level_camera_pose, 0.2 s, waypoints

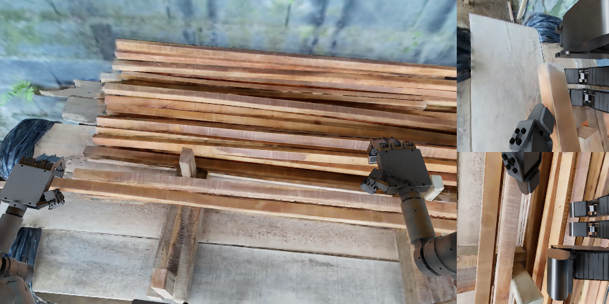R 399 823 420, -8 99 15, -52 9 -85, 60, tips -59 -58 142, -74 -125 141, -51 -145 140, -6 -90 63. L -517 924 437, 4 99 14, -28 -12 95, 27, tips -56 92 117, -62 130 122, -34 143 124, -11 105 32. Camera 1041, 0 86 51, 100 0 0
R600706355492599515448509415060t500500500i500500500m500500500r500500500 L371731359504599514472488595027t500500500i500500500m500500500r500500500

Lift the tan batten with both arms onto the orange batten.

R600706355492599515448508415062i500501500m500501500r500500501 L371731359504599514472488595000t500500501i500499500m500499500
